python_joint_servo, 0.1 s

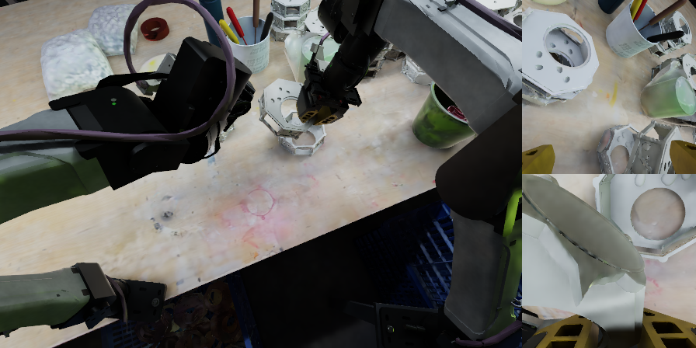R joints 26 133 129 -86 -22 18, 374 -57 138, -16 34 -93, 12 -93 -36, 23. L joints -44 83 64 -28 -34 -81, 341 112 210, 80 2 -61, 48 -63 61, 79. Camera 56 2 554, 40 7 -91, 9 -99 -3
right.servo_j([0.459, 2.316, 2.258, -1.506, -0.383, 0.314])
right.gripper.move(0.023)
left.servo_j([-0.770, 1.452, 1.120, -0.493, -0.600, -1.415])
left.gripper.move(0.079)

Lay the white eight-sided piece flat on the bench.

right.servo_j([0.482, 2.306, 2.173, -1.531, -0.251, 0.163])
right.gripper.move(0.000)
left.servo_j([-0.633, 1.562, 1.289, -0.770, -0.430, -1.389])
left.gripper.move(0.080)
